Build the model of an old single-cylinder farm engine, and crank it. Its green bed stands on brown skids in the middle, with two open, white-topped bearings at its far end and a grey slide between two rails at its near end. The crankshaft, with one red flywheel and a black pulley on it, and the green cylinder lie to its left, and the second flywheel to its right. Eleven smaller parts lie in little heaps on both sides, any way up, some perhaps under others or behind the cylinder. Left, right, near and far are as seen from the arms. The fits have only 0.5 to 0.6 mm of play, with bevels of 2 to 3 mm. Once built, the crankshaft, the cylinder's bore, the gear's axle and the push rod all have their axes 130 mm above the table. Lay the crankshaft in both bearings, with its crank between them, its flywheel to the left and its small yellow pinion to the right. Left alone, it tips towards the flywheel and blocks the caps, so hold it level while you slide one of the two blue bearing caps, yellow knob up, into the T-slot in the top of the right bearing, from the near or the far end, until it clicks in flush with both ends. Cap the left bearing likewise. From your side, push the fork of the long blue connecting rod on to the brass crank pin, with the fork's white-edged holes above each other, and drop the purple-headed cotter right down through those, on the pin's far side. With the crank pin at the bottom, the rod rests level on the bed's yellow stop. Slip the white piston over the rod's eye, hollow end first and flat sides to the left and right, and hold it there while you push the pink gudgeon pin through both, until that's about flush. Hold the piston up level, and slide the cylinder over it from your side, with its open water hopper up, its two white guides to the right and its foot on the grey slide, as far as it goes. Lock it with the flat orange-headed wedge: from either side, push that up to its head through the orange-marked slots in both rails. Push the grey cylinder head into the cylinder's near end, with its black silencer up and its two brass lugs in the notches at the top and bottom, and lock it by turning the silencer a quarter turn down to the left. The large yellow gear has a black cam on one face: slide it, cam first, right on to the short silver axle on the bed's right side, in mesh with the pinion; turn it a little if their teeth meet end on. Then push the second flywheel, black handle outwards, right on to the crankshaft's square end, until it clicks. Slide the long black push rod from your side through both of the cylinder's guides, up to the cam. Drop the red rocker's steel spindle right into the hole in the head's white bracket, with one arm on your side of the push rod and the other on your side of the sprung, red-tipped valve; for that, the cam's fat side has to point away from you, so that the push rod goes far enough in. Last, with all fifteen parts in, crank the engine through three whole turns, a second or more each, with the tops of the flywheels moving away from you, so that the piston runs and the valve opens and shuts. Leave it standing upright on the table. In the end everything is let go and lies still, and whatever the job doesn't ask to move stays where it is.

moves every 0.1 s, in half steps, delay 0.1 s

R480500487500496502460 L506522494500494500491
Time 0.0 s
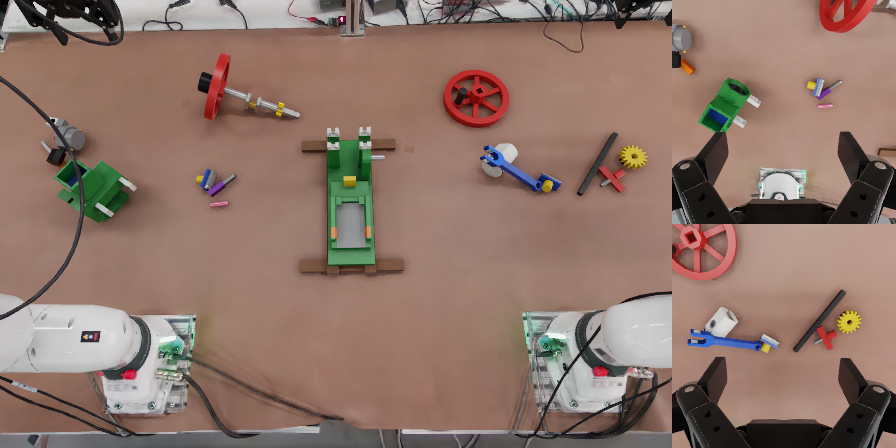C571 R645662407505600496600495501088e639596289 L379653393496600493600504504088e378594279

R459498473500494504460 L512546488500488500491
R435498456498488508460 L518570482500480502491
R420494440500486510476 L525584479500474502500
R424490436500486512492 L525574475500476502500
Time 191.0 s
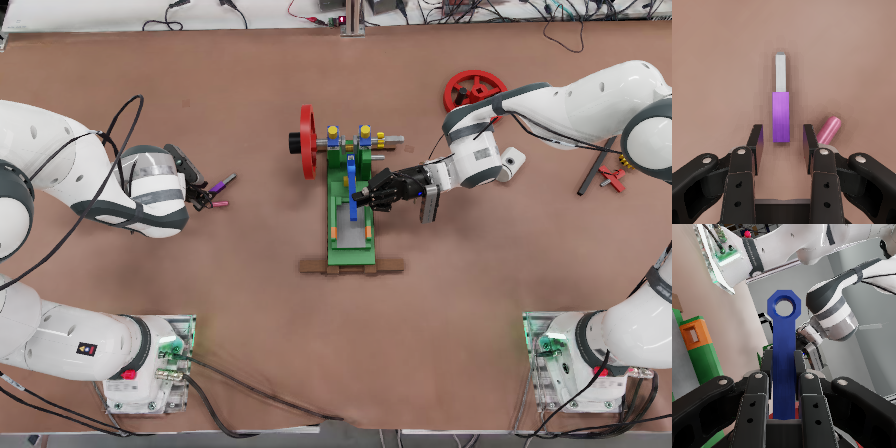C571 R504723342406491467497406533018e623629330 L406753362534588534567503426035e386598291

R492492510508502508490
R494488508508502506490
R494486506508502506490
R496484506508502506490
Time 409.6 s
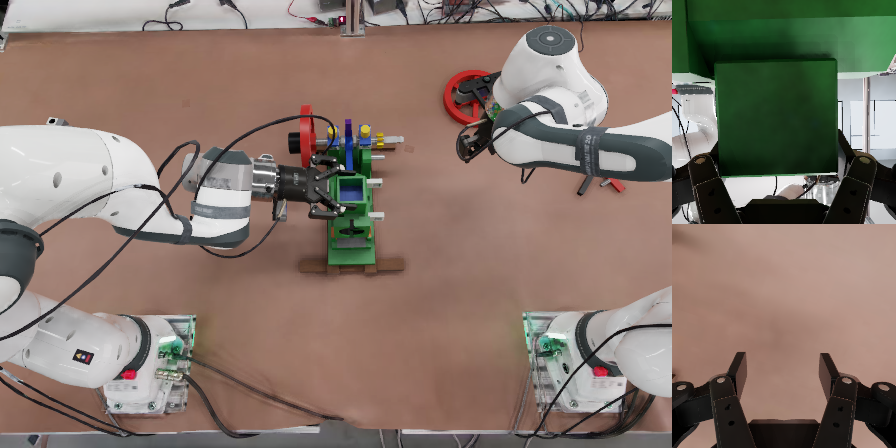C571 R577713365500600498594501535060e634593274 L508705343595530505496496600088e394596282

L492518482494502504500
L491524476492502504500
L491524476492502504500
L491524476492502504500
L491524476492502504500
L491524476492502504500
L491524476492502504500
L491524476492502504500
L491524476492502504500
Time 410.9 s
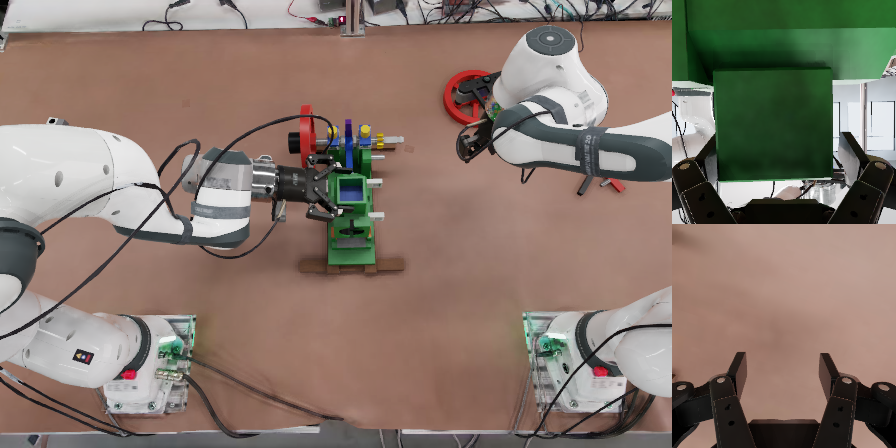C571 R577713365500600498594501535060e634593274 L506708342595532504496498600088e394596282

L502498492
L502498492
L502498492
L502498492
L502498492
L502498492
L502498492
L502498494
L500498496
hold
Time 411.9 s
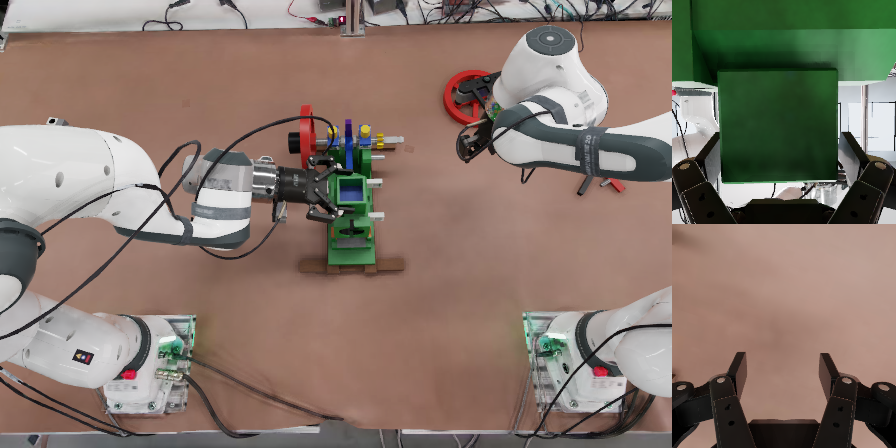C571 R577713365500600498594501535060e634593274 L507708341595532504496499600088e394596282

hold
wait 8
R480488497500502504485 L490494498
R458476497498504508485 L480490499
R434462492496506516485 L466484499
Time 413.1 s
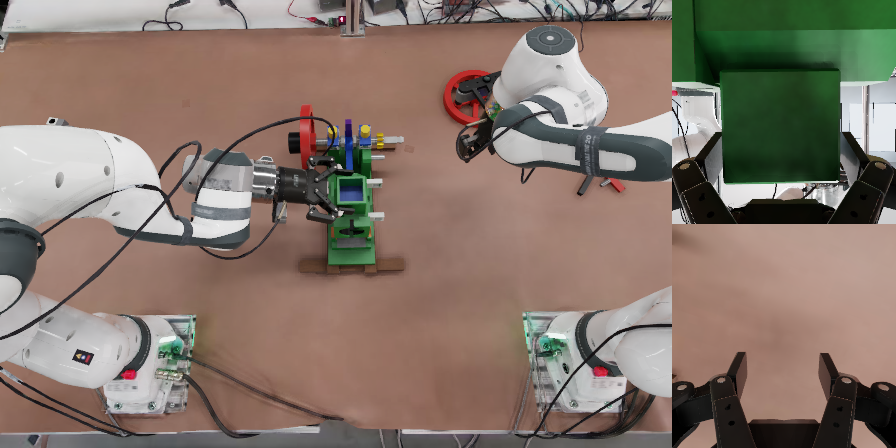C571 R575711365498600499594502533045e634593274 L507708341594533503497499600088e394596281

R414454486491508520500 L454480501
R426460482492508518500 L454478501
R424458482491508520500 L446474499502500500500
R420458482489510526500 L440470498502502502500
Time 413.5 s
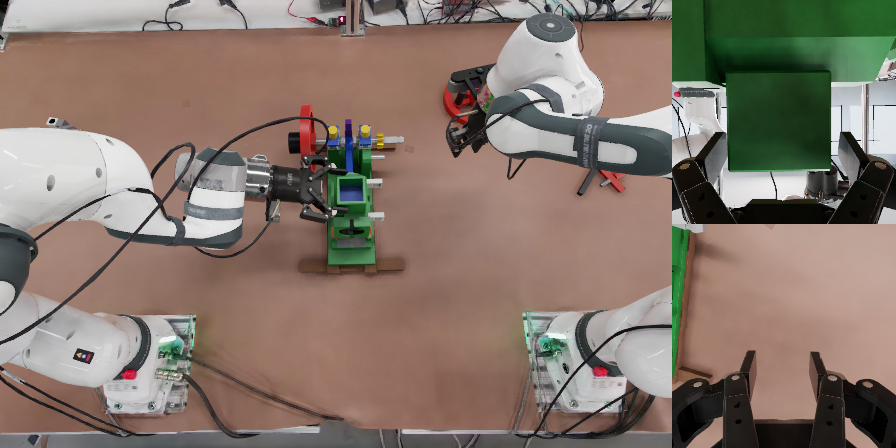C571 R565706364490599497595511530045e633593274 L502708341594534503497499600088e392595279

R422458482489510526500 L440470498
R420454484487512528500 L424470506506504506500
R416450484487510532500 L410474512508506510500
R422454486487510530500 L412476514508506510500
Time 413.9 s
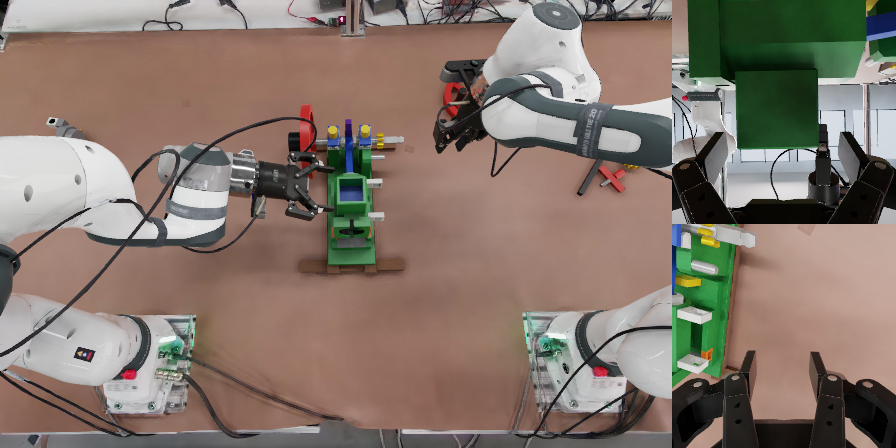C571 R552699362473596493594527519045e633593274 L491706342592539501501497600088e389593273

R422454488487508530500 L409480518508508512500
R422454490487506530500 L407486520508510514500
R418452494487504530500 L403490521510510518500
R414450496487504532500 L403492525509510520460
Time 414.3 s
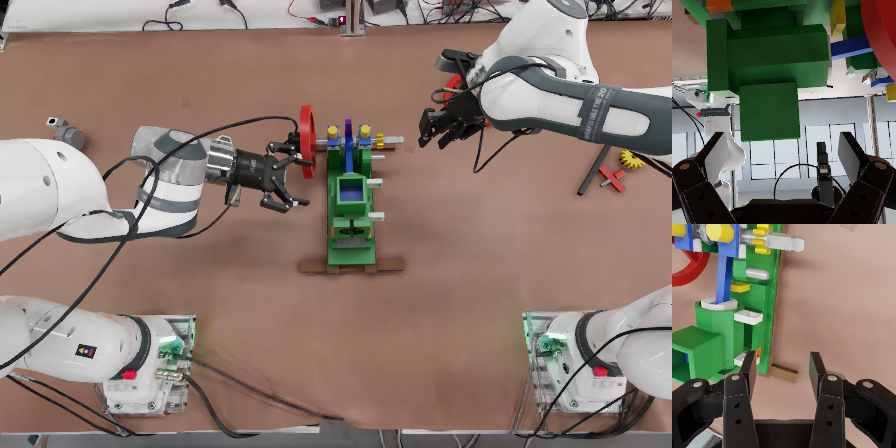C571 R543693361461592490591540512045e632593274 L479705346588548498506494600088e386592268

R410448498487504532500 L403494525511512522460
R414450498489504530500 L409494524511512520460
R414452500489504530500 L411494524511512520473
R416452500489504530500 L411496526511514520489
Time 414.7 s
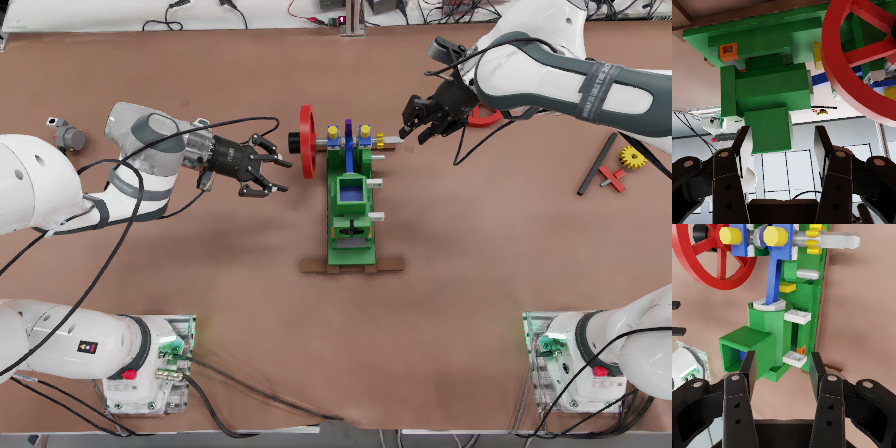C571 R530685361448584487585553503045e630594276 L465707350580559495514489598046e384592266

R416452500489504532500 L409498528511514522500
R418452500489504532500 L409496530509514522500
R418452502489504532500 L411496532509514522500
R418452502489506532500 L413494532511514522500
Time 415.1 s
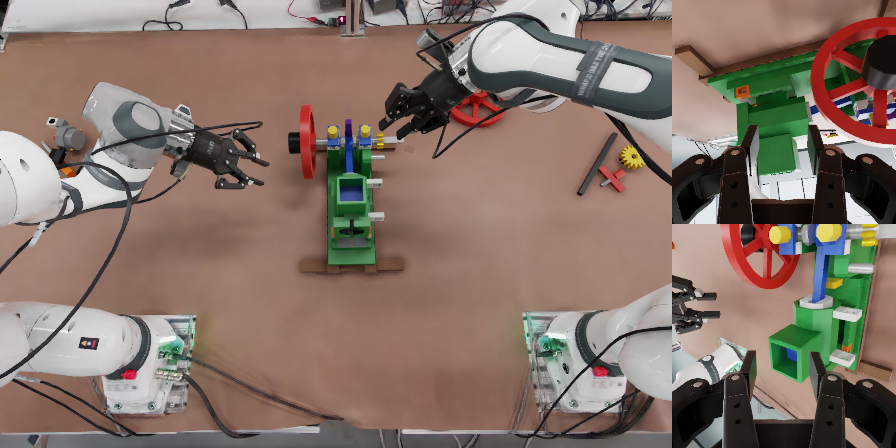C571 R519679361435574484576565494045e628594278 L450709354570571493523487596042e383592264

R438464502491502522500 L439492524508510514500
R436466500493502522500 L439492522508510512500
R430464500493502522500 L431494522508510514500
R418460498491504526500 L417496524508512516500
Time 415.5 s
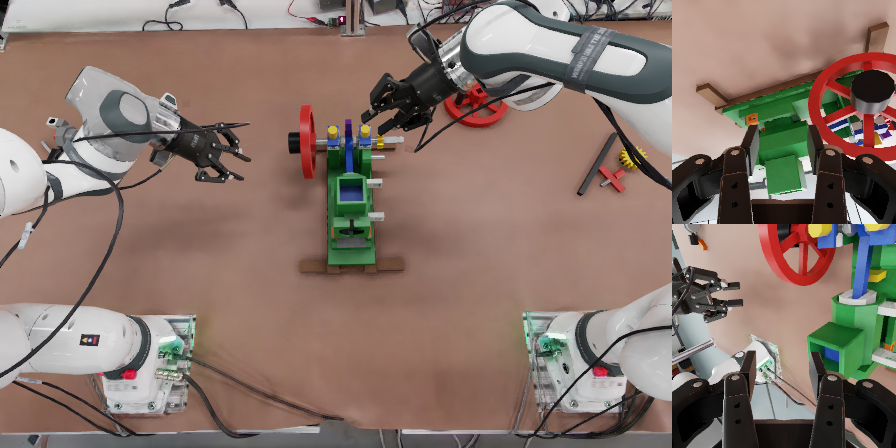C571 R510674361427566483568572487045e625595280 L439711357562578493530485594042e382592264

R436470500495502520500 L437492520506508510500
R434480500498502518500 L435492520506508510500
R432488500498502516500 L429496520506510512500
R422490500498504518500 L415498522508512516500
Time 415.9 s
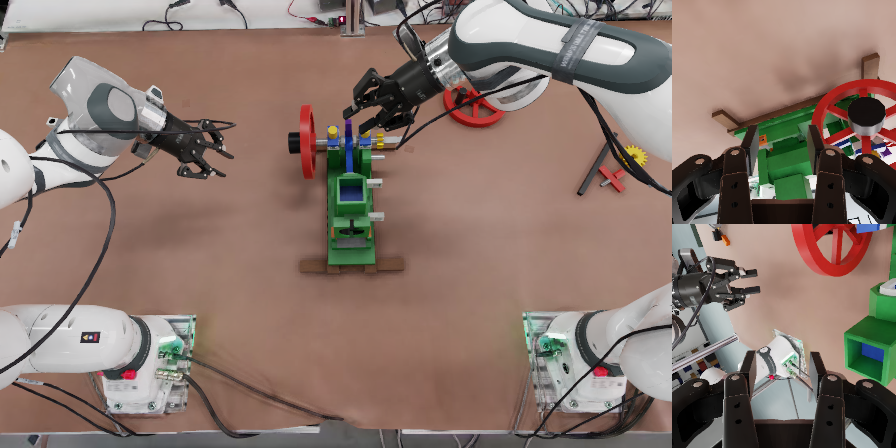C571 R500670360422559481562576481045e622596282 L428712360554584493534485593042e381592264

R438492502500502514500 L435494518506510510500
R446502505502502510500 L433494518508510510500
R452508505504502508500 L427496518508512512500
R450512503504502508500 L413500520510516514500
